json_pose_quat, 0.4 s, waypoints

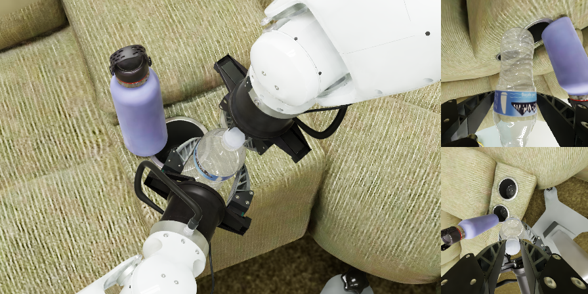R 428 -81 249, 15 22 -97, -85 -48 -23, 27. L 443 -60 158, 81 -45 -38, 56 79 26, 67. Camera 84 13 1014, 40 -8 -91, -21 -98 0
{"right": {"position": [0.428, -0.081, 0.249], "rotation": [0.131, -0.860, 0.493, -0.010], "gripper": 0.027}, "left": {"position": [0.443, -0.060, 0.158], "rotation": [0.555, 0.322, 0.764, -0.064], "gripper": 0.067}}

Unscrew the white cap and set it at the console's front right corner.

{"right": {"position": [0.429, -0.081, 0.253], "rotation": [0.126, -0.929, 0.346, -0.032], "gripper": 0.000}, "left": {"position": [0.443, -0.061, 0.158], "gripper": 0.026}}
